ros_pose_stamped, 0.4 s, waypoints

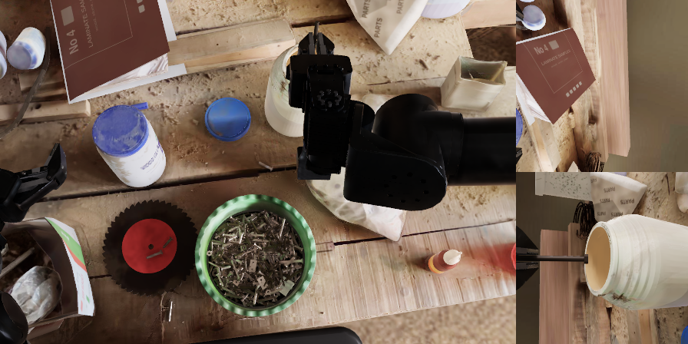R 562 -100 279, 86 -11 -49, 13 99 0, 8. L 462 317 282, 92 -30 -27, -30 -95 3, 107. Camera 191 23 898, 29 -3 -96, -10 -99 0
right_pose: {position: {x: 0.5621, y: -0.0999, z: 0.2786}, orientation: {x: 0.057, y: 0.862, z: -0.033, w: 0.502}}
right_gripper: {position: 0.0080}
left_pose: {position: {x: 0.4624, y: 0.3168, z: 0.2823}, orientation: {x: 0.788, y: -0.113, z: 0.596, w: 0.103}}
left_gripper: {position: 0.1066}

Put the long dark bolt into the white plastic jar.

right_pose: {position: {x: 0.5658, y: -0.1023, z: 0.2726}, orientation: {x: 0.056, y: 0.862, z: -0.034, w: 0.502}}
right_gripper: {position: 0.0000}
